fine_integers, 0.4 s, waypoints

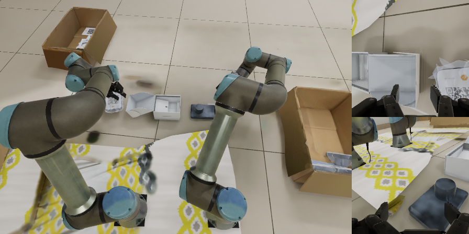R 566 -252 95, -65 59 -48, 71 69 -13, 88. L 569 324 130, -2 -53 -85, 2 85 -53, 53. Camera -126 -11 1005, 54 2 -84, 2 -100 -1
56584,-25192,9453,-8893,-18891,-3621,8760,56869,32360,12957,-414,-30066,8694,5287

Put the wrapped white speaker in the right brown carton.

56628,-22543,8271,-3996,-22994,-4813,8755,56875,32362,12977,-414,-30065,8662,5271
